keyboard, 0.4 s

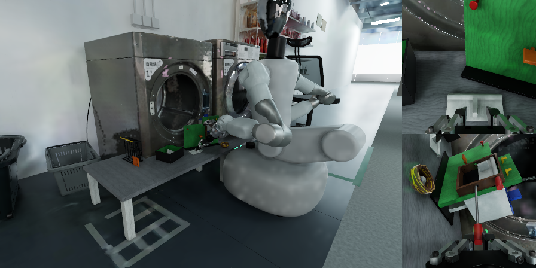R 264 404 1506, -97 20 14, -15 -93 32, 14. L -15 491 1282, -52 70 49, 68 -1 74, 31. Camera 758, 0 29 96, 100 -1 0

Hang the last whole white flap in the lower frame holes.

R> x14 L> a6 f7 w5 x5
